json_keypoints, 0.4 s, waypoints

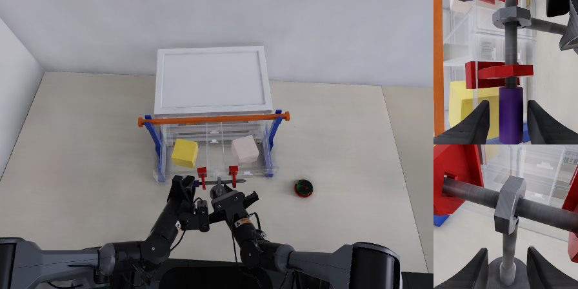R 221 -6 143, 77 41 -49, 47 -88 0, 31. L 217 75 205, 83 -24 -50, -52 -5 -85, 30. Camera 10 -6 937, 41 2 -91, 5 -100 0
{"right": {"points": [128.1, -55.5, 201.2, 208.4, 16.4, 142.5, 232.7, -28.9, 142.7]}, "left": {"points": [117.5, 104.3, 264.4, 204.3, 74.4, 183.2, 230.6, 76.6, 226.1]}}

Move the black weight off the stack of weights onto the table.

{"right": {"points": [111.7, -78.7, 211.2, 181.5, 8.6, 149.9, 222.7, -66.9, 149.6]}, "left": {"points": [93.6, 116.5, 279.1, 179.3, 87.0, 196.2, 207.1, 91.3, 239.5]}}
